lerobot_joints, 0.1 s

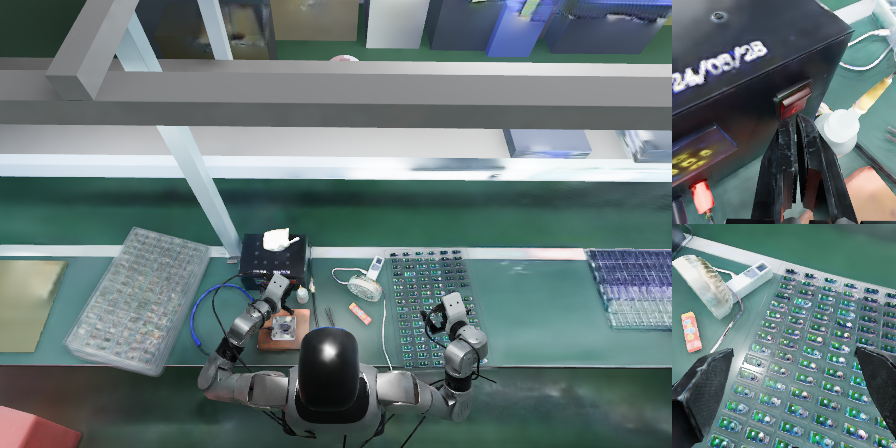R joints 2 -45 -50 -41 6 80 75, 229 -286 162, 74 29 -60, 36 -93 0, 82. L joints -15 57 -7 -29 -58 48 -2, 315 128 77, 70 -48 -53, -55 -83 3, 0. Camera -96 2 1186, 50 -1 -87, 0 -100 1
{"right_j1.pos": 1.9, "right_j2.pos": -45.2, "right_j3.pos": -50.0, "right_j4.pos": -40.7, "right_j5.pos": 6.4, "right_j6.pos": 80.3, "right_j7.pos": 75.3, "right_grip.pos": 100, "left_j1.pos": -14.6, "left_j2.pos": 57.0, "left_j3.pos": -6.9, "left_j4.pos": -28.6, "left_j5.pos": -57.6, "left_j6.pos": 48.3, "left_j7.pos": -2.3, "left_grip.pos": 0}

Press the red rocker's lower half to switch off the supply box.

{"right_j1.pos": 1.9, "right_j2.pos": -45.2, "right_j3.pos": -50.0, "right_j4.pos": -40.7, "right_j5.pos": 6.4, "right_j6.pos": 80.3, "right_j7.pos": 75.3, "right_grip.pos": 100, "left_j1.pos": -14.3, "left_j2.pos": 57.0, "left_j3.pos": -6.5, "left_j4.pos": -29.0, "left_j5.pos": -57.4, "left_j6.pos": 47.7, "left_j7.pos": -2.5, "left_grip.pos": 0}
